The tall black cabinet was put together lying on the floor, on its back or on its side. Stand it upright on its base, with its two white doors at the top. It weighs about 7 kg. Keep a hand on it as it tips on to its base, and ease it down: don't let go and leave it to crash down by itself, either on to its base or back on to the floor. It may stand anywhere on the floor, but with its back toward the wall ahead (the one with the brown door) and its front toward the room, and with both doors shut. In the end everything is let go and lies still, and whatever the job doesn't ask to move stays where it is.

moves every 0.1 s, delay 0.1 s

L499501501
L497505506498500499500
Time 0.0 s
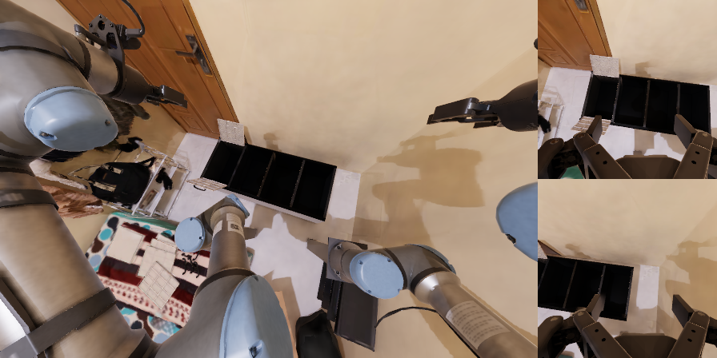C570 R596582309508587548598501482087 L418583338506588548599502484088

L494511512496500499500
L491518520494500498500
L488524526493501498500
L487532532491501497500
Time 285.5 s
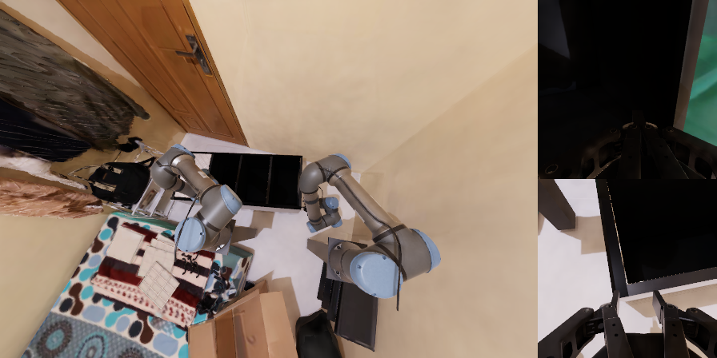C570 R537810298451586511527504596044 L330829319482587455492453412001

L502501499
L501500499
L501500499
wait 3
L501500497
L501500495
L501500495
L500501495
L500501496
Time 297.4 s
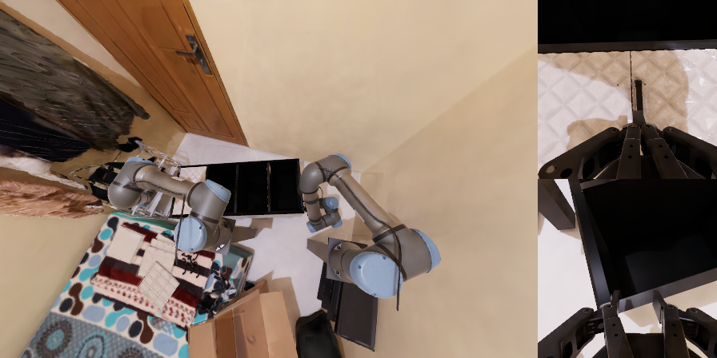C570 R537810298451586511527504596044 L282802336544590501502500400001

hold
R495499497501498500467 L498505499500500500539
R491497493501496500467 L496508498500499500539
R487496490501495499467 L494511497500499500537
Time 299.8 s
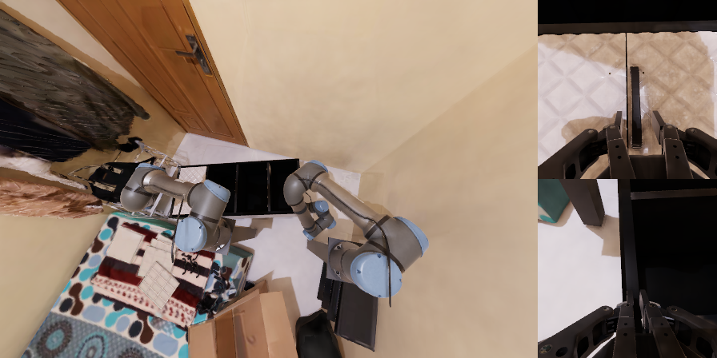C570 R521813286450586500502501600011 L280814333544590501503500400040

R496502497500498500500 L501502501
R498503498 L501502502
R497503498 L501502502
R498502499 L501502502
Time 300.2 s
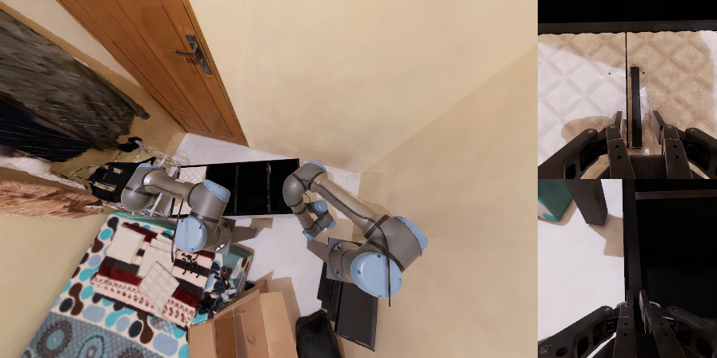C570 R520813285450586500500501600011 L281815333544590501503500400040

R498502498500499500500
R499502498 L501501501
R498502498
R499502498500499499500 L501502501
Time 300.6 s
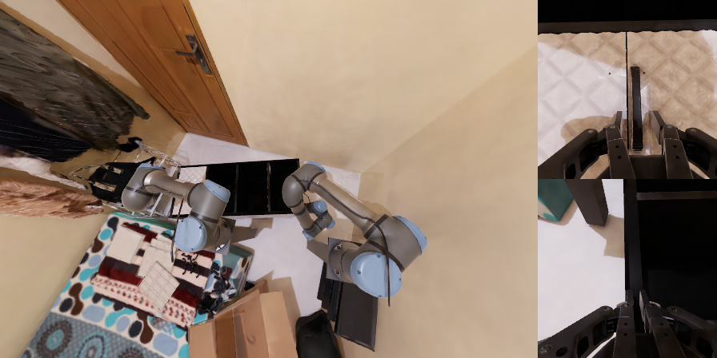C570 R519814285450586499499501600011 L281816334544590501503500400040

R499502499 L501502501
R499502498 L501502500
R498502499500499500500 L501501500
R498502498 L501501500
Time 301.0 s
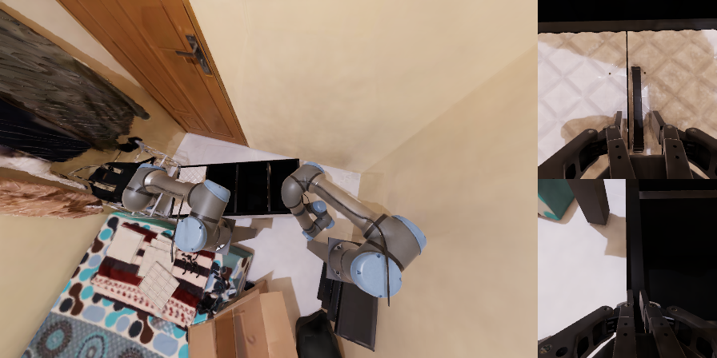C570 R518815284450587499498500600011 L281816334544590501503500400040

R498502498 L501502500
R499502498500499500500 L501502500
hold
hold
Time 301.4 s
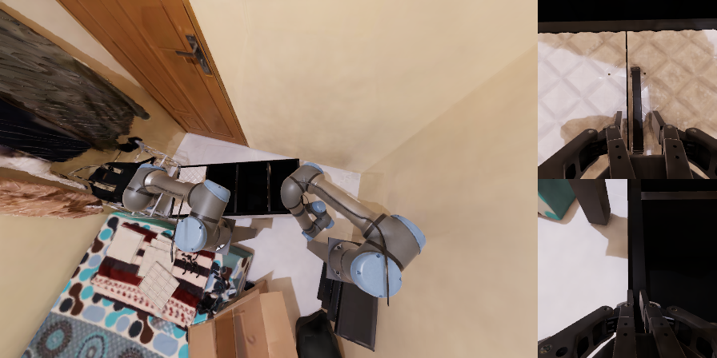C570 R518815284450587498497500600011 L282817334544590501503500400040

hold
hold
L500500501500500500461
L500500500500500500461
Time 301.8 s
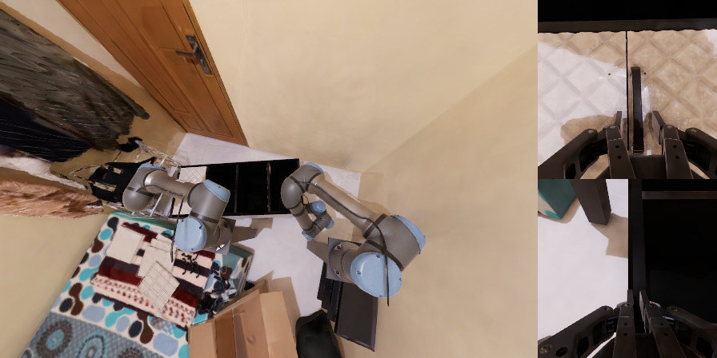C570 R518815284450587498497500600011 L281817334544590501503500400038

L500500500500500500463
L500500500500500500480
L500500500500500500489
L500500500500500500489
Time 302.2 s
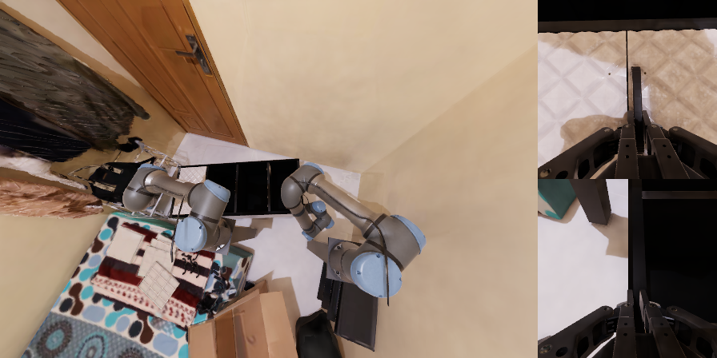C570 R518815284450587498497500600011 L281817334544590501503500400011

L500500500500500500489
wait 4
L500499500
L500498499
L500497499501500500490
L500496499502500500490
L501493499504500499490
L501491499504500500490
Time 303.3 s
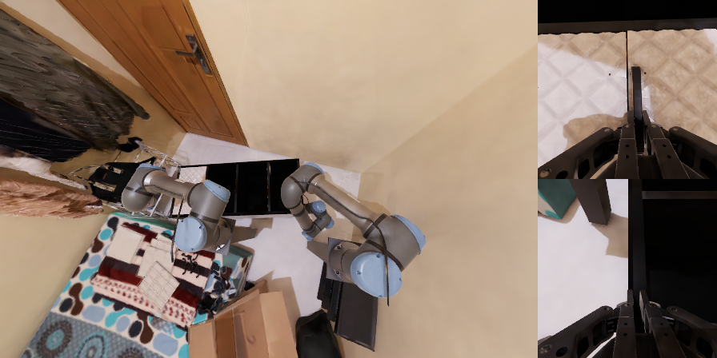C570 R518815284450587498497500600011 L281816334543590503503502400011

L501488498506500500490
L500486497507500500490
L501484497509500499490
L501484496509500500490
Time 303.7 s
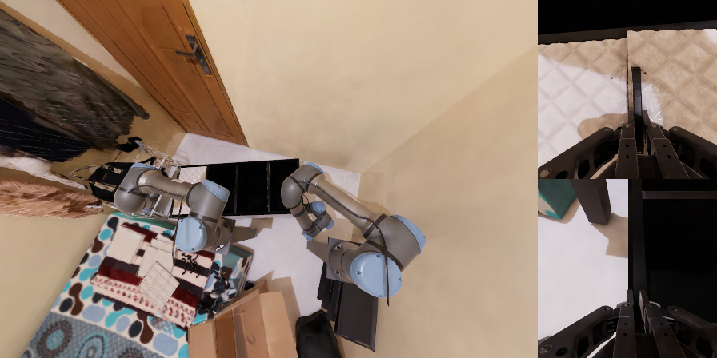C570 R518815284450587498497500600011 L281811333544589511503511401012

L500487496507500500490
L500487496507500500490
L500486495507500500490
L500486495507500500490
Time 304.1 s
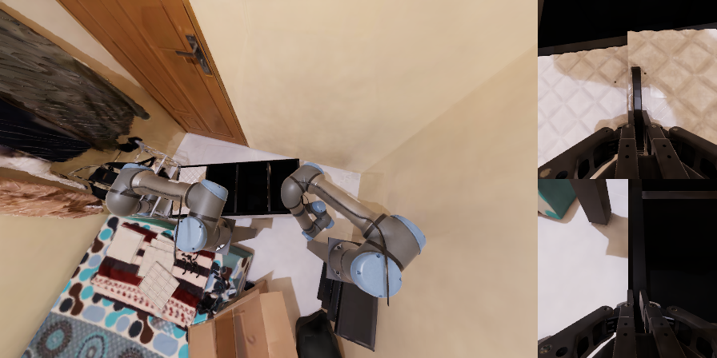C570 R518815284450587498497500600011 L282806332543588520503521402012

L500487495507500500490
L500487495507500500490
L500490495505500500490
L500495497
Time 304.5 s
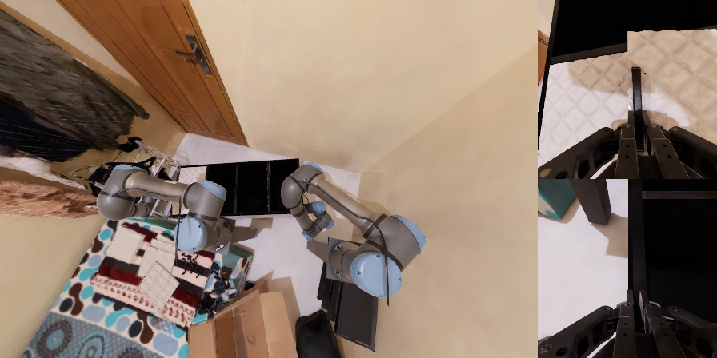C570 R518815284450587498497500600011 L282802331543586527503529404012

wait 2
L500496498501500500490
L500492496503500500490
L500488494507500500490
L500486493508500500490
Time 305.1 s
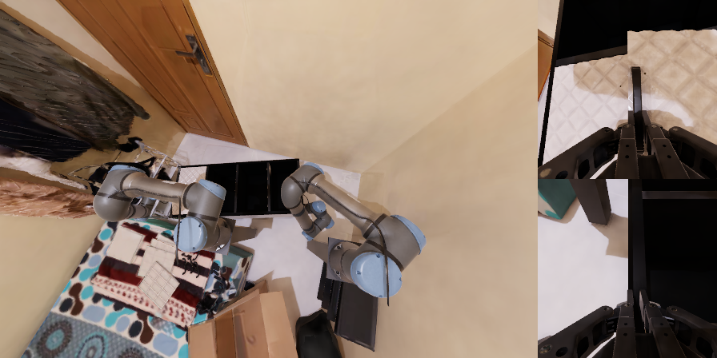C570 R518815284450587498497500600011 L282800330543585531503533406012

L500487494507500500490
L500487493507500500490
L500487492509500500490
L500485491511500500490
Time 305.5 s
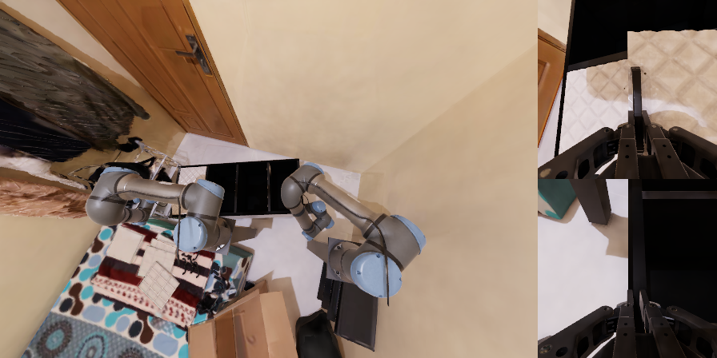C570 R518815284450587498497500600011 L282796328543582538503541409012

L500490493507500500490
L500490493507500500490
L500489492508500500490
L500485489511500500490
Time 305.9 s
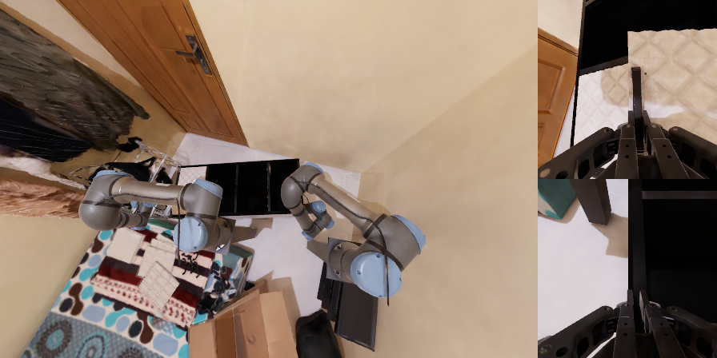C570 R518815284450587498497500600011 L282792326543577547503551414012

L500490492508500500490
L500490492508500500490
L500490491509500500490
L500486488511500500490
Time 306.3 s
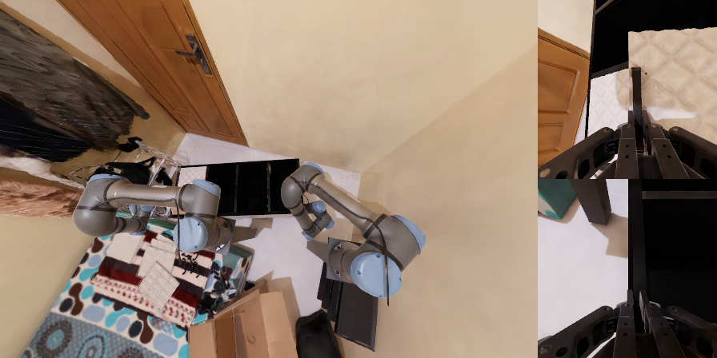C570 R518815284450587498497500600011 L282788323542571556503561421012

L500491492507500501490
L500491491507500501490
L500491490509500501490
L500487487512500500490
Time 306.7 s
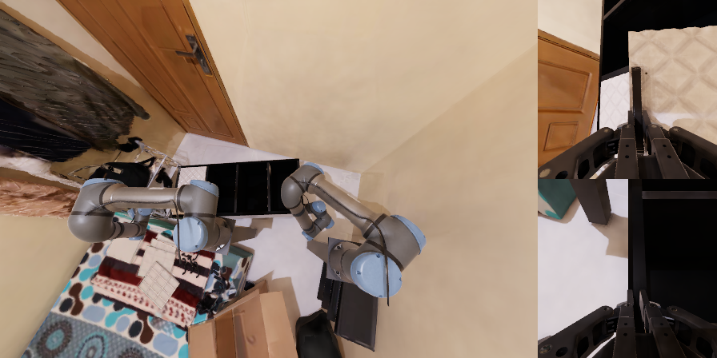C570 R518815284450587498497500600011 L282784320542565563502569428012

L500491491508500500490
L500492491507500500490
L500491489508500500490
L500490488509500500490
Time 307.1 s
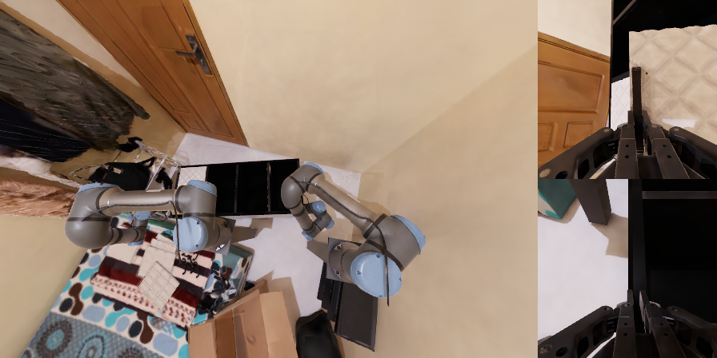C570 R518815284450587498497500600011 L282781317542557571502577436012

L500491489509500500490
L500492489509500500490
L500494492507500500490
L499497496503500500490
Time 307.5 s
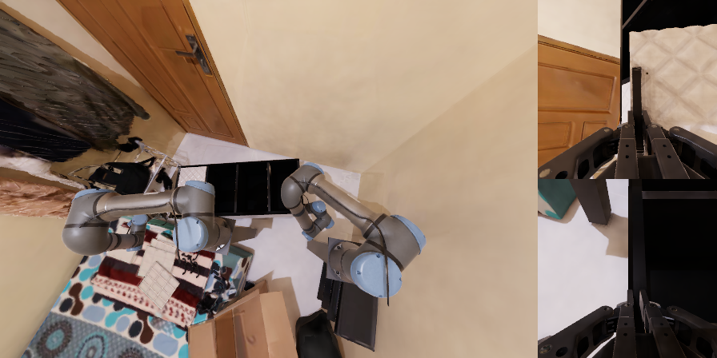C570 R518815284450587498497500600011 L282777313542549577502584445012

hold
hold
L500498497503501500490
L500496494505502500490
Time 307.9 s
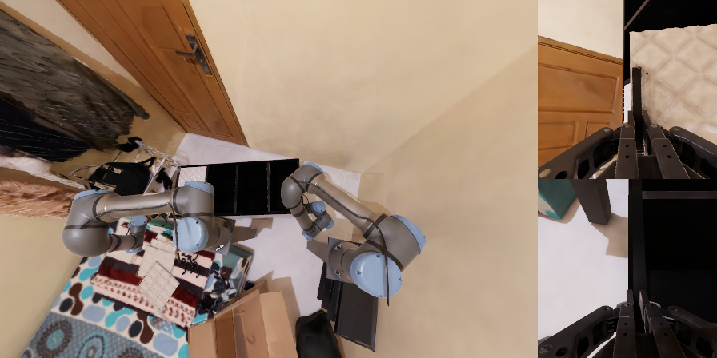C570 R518815284450587498497500600011 L282777312542548577502585447012

L500493489509503499490
L500492487510503498490
L500493490509502499490
L500494489508502499490
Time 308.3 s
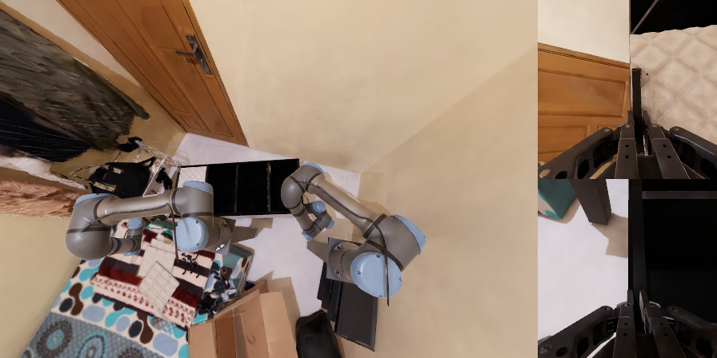C570 R518815284450587498497500600011 L283775309545539580502590456012

L500493488509503499490
L501493488509503499490
L501494488510503500490
L501494488510503500490
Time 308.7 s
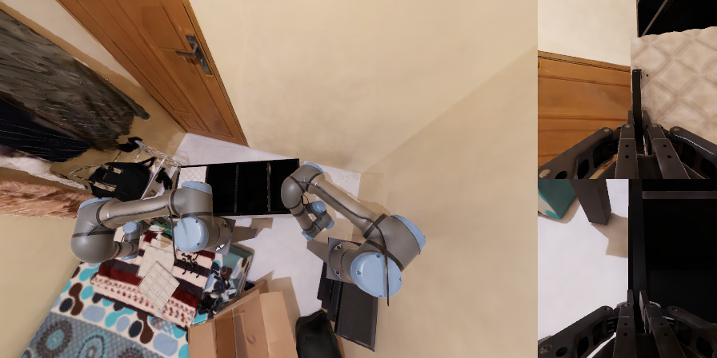C570 R518815284450587498497500600011 L283772304548529583501594467012

L501494488510504499490
L501495488508503499490
L501495489507503499490
L501496489507502500490
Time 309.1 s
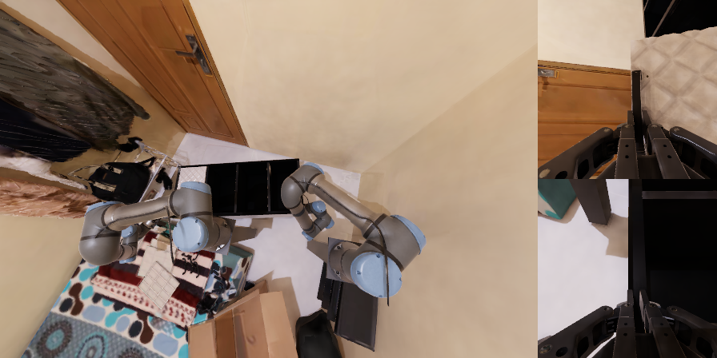C570 R518815284450587498497500600011 L283770301552519583501597477013

L501496490507503500490
L501497494505502500490
L501498495504502499490
L501498495503501499490
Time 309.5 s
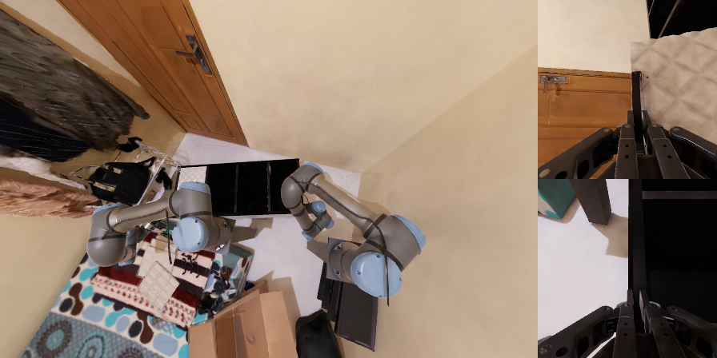C570 R518815284450587498497500600011 L283769298554513583500599484013

L501497493504502499490
L501497493504502500490
L501498494504502500490
L501498495504501500490
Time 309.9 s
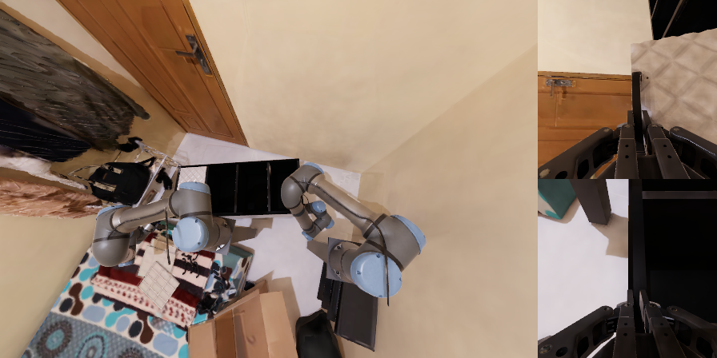C570 R518815284450587498497500600011 L283769296556509583500599489013

L501498495503501500490
L501498495
L501498496502501500490
L501498496
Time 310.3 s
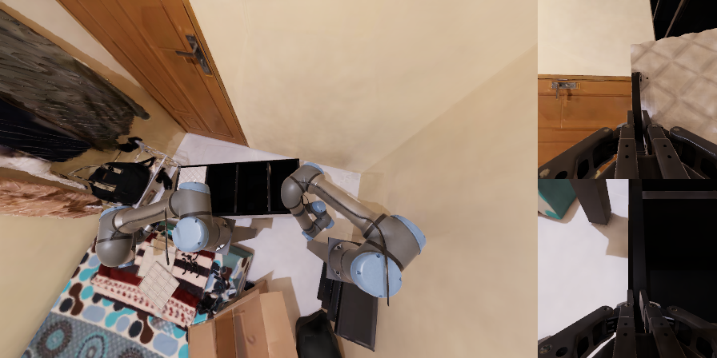C570 R518815284450587498497500600011 L283768294556507582500600492013

L501498496502501499490
L501499496502501499490
L501498496
L501499497502501500490
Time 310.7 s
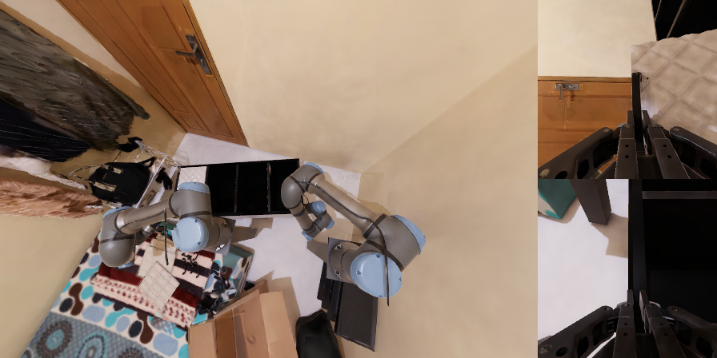C570 R518815284450587498497500600011 L283768293557504582500600494013

L501499498
L501499498
L501499497501501500490
L501499496
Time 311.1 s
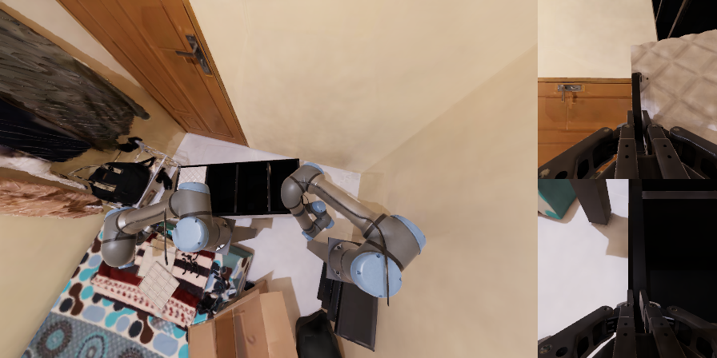C570 R518815284450587498497500600011 L284768292558503582500600496013

L501498496502501500490
L501499497502501499490
L501499497
L501499498
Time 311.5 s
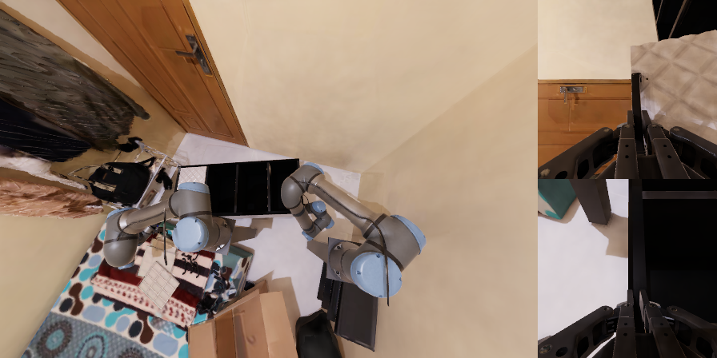C570 R518815284450587498497500600011 L284768291558502581500600498013

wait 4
L501499500
hold
L501498500
L500498500
L500497500500501500514
L500497499
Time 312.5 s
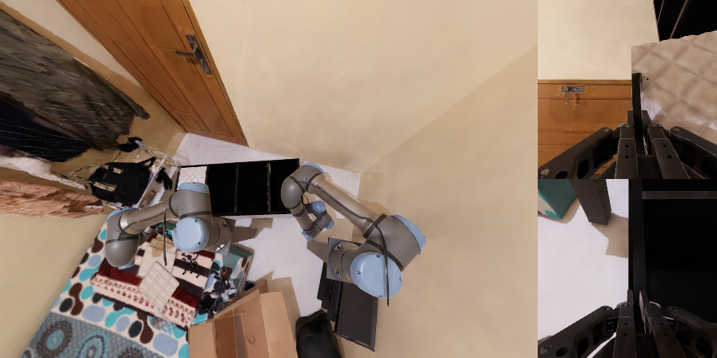C570 R518815284450587498497500600011 L284768291559501581500600498013

L500496500
L499497500500500501494
L499498500500500501489
L499498500500500501490
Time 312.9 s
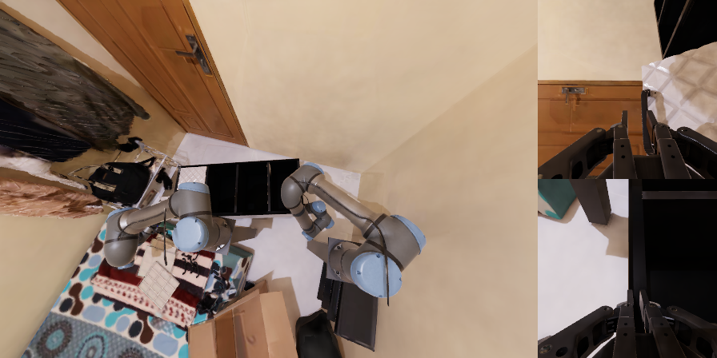C570 R518815284450587498497500600011 L284767291559501581501600498020

L499498500
L499498500
L499498501
L499498501
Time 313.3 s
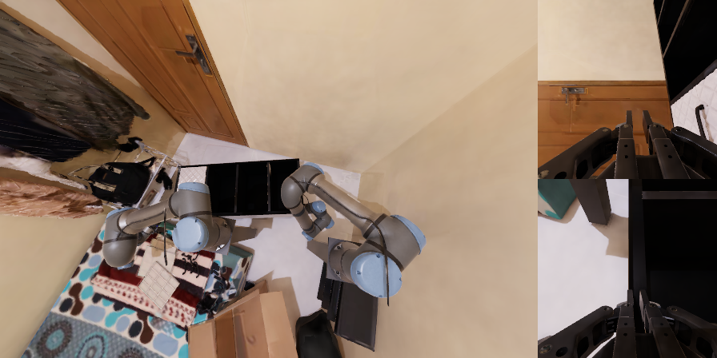C570 R518815284450587498497500600011 L284766291559502581500600498015

L499498502
L500498501
L500498502
L500498501
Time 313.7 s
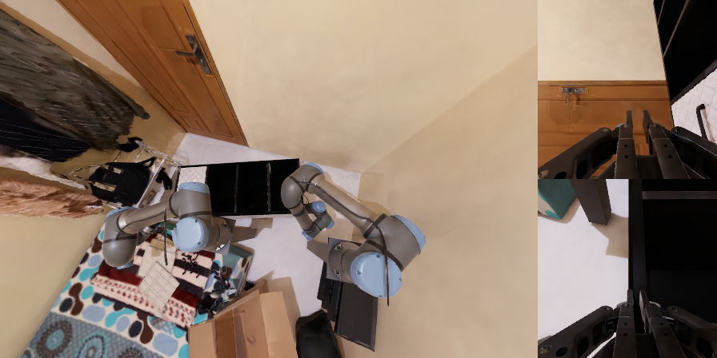C570 R518815284450587498497500600011 L284766292559502581500600498015

L499498502
L500498501
L500498501
hold
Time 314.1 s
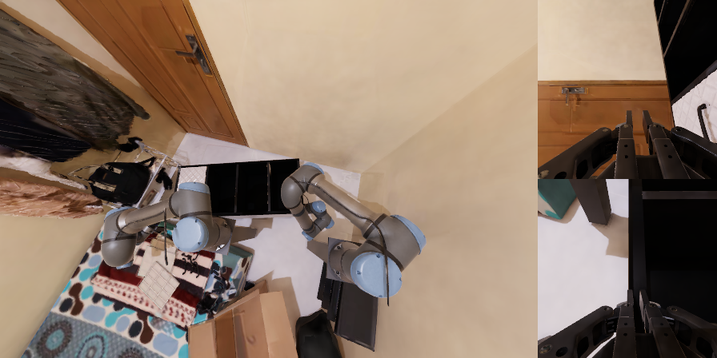C570 R518815284450587498497500600011 L284765292559502581500600498015

hold
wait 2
L498503505497500500507
L496506510493499500507
L495509514491499500506
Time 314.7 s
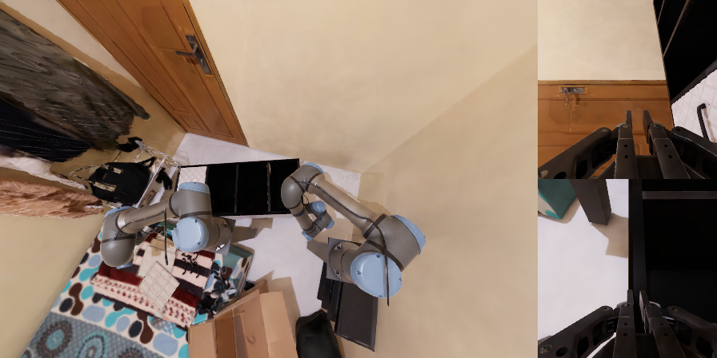C570 R518815284450587498497500600011 L283766294559505581500600495022

L495509514491499500500
L495509514491499500500
L498505509494500500500
L498505508494500500506
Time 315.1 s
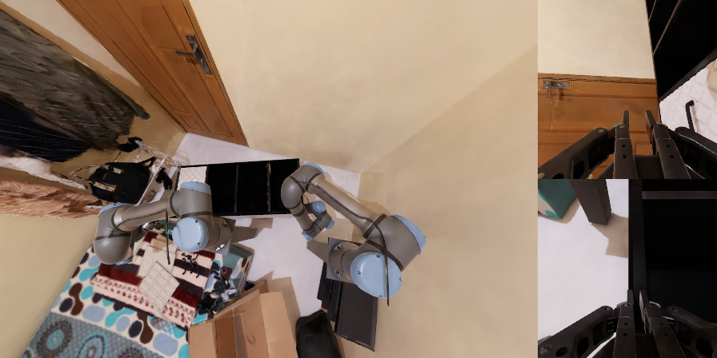C570 R518815284450587498497500600011 L282769298558513581500599485022

L497507509493500501506
L496510513490499500506
L495509514490499501500
L496508512492499500500
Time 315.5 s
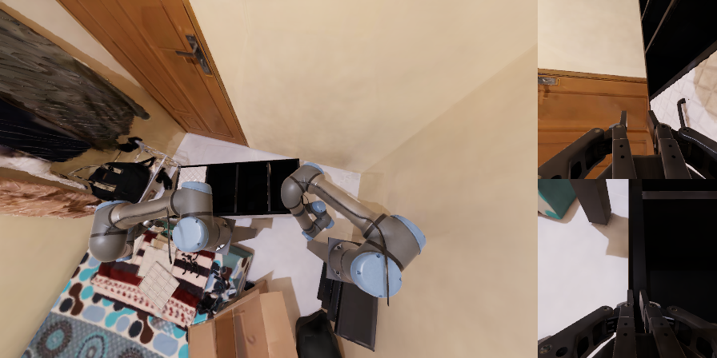C570 R518815284450587498497500600011 L280772302557522579499597474028

L497508512491499500507
L497509512491499500507
L497509513489499501506
L496510513490499501500
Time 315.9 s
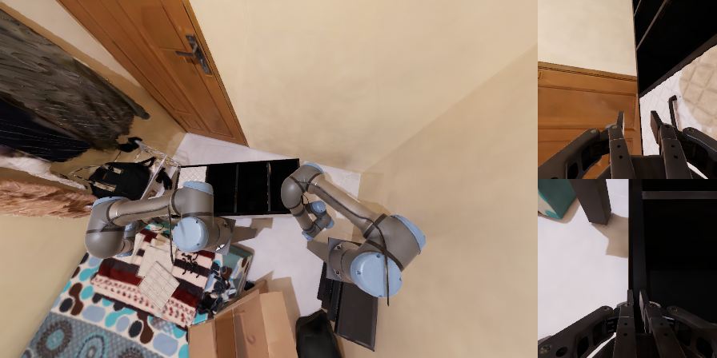C570 R518815284450587498497500600011 L279775307556531577499593463035

L497507510492499500500
L497508510492499500505
L498509510491499500505
L498511512489499501500
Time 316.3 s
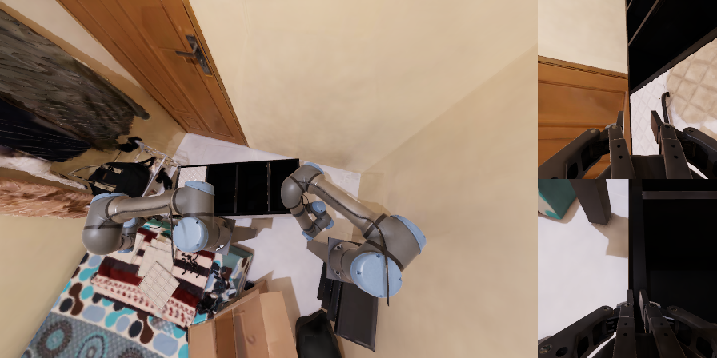C570 R518815284450587498497500600011 L278778310555539574499589454038

L497511512489500500500
L498507508492500500500
L498507508492500500500
L500509509491499501500
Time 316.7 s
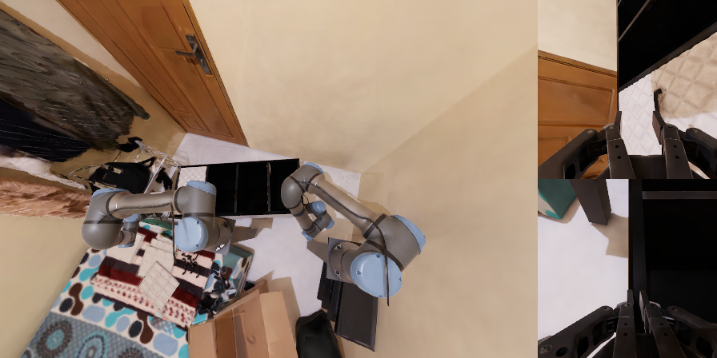C570 R518815284450587498497500600011 L277781314554548569499582443040

L498511512488499501500
L498511511489499500500
L498511510488499500500
L498511511488499501500
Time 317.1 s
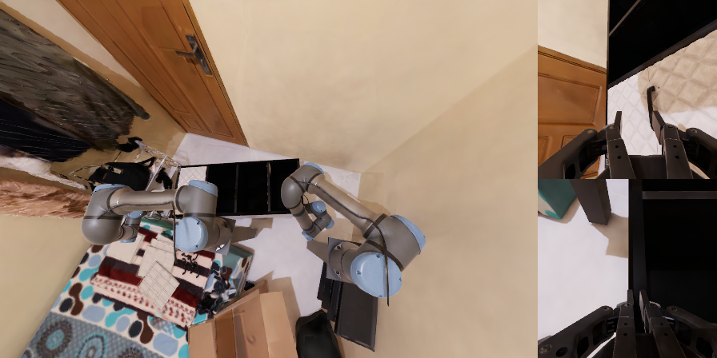C570 R518815284450587498497500600011 L276785318553558562499574432040

L499513511487499501500
L498510509489499501500
L499510509489499500500
L500512509488499500500
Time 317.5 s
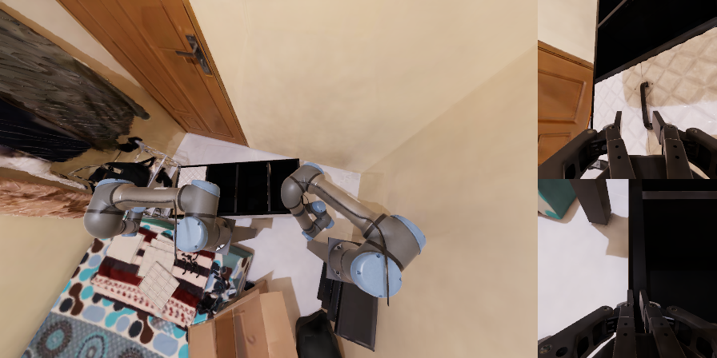C570 R518815284450587498497500600011 L275789322552567553499563422040

L499513511487499500500
L501512507489499500500
L501512507489499501500
L502513507488499501500
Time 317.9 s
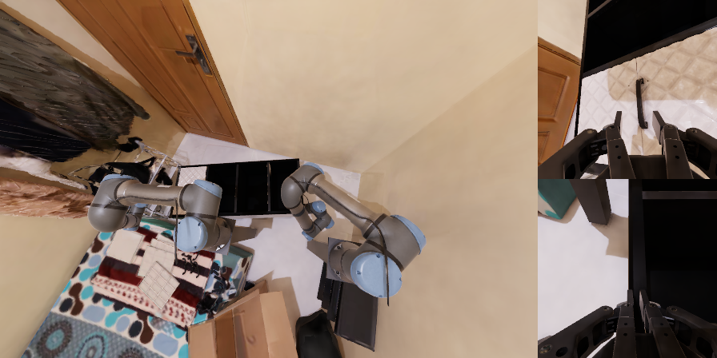C570 R518815284450587498497500600011 L275792325551574544499552415040

L502515509486499501500
L502511506490499500500
L502512505490499500500
L502513506488499500500
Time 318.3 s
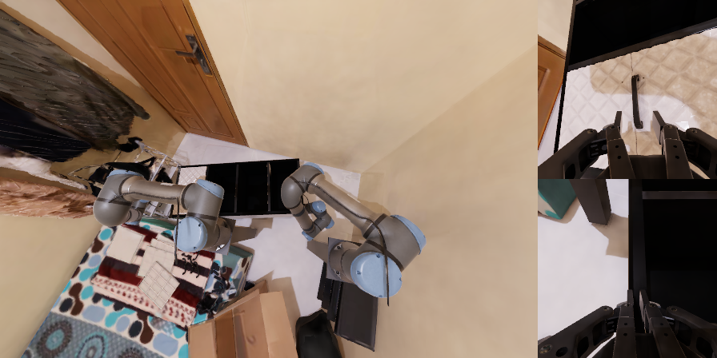C570 R518815284450587498497500600011 L275796327549580533500538408040

L502516508485498501500
L503516507484498501500
L504516506484498501500
L504515506485499500500
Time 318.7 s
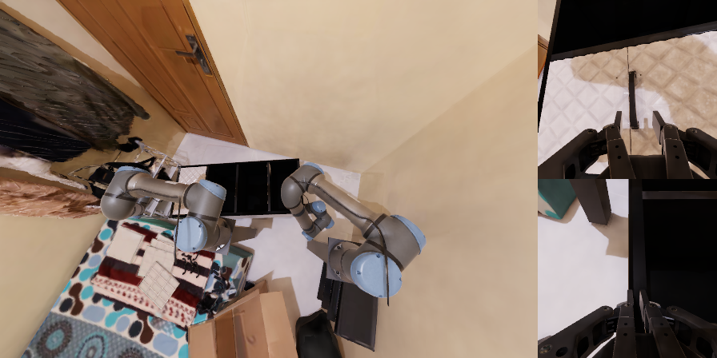C570 R518815284450587498497500600011 L275801330548586518502519402040

L505515505487499500500
L505515504489499500500
L506515503491499500500
L505514503492499500500
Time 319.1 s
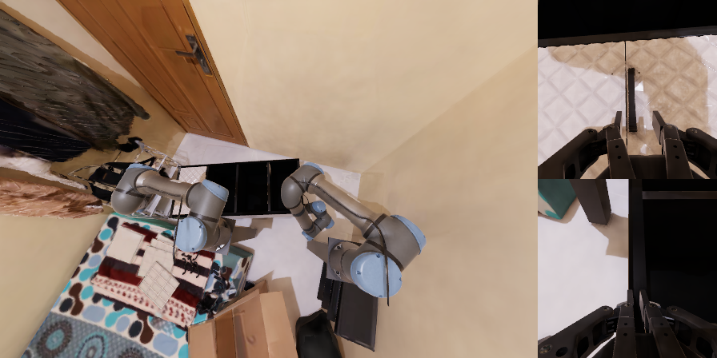C570 R518815284450587498497500600011 L276806332547588506503505400040

L505510502494500500500
L504509501497500500500
L505509500
L505510501
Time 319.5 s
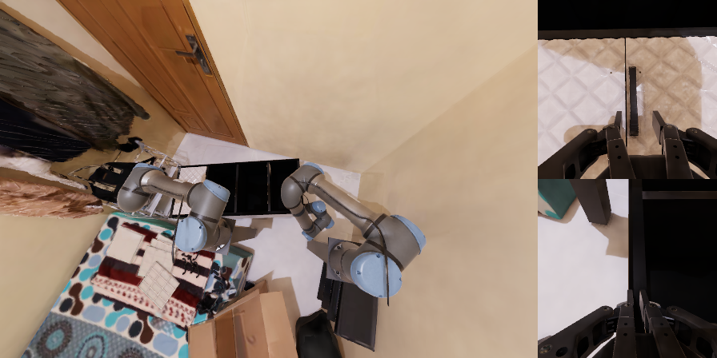C570 R518815284450587498497500600011 L278809333547588502503500400040

L504509501
L504509501
L504508501
L504507501
